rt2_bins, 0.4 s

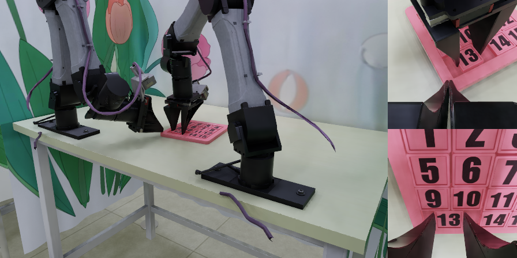R 165 9 19, 9 -1 -100, 13 -99 2, 30. L 121 46 27, 91 -34 -24, -35 -93 -3, 0. Camera -529 -539 295, 78 55 -30, 58 -81 0

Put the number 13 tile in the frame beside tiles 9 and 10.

0 128 134 135 135 129 129 127 128 128 128 128 128 128 255
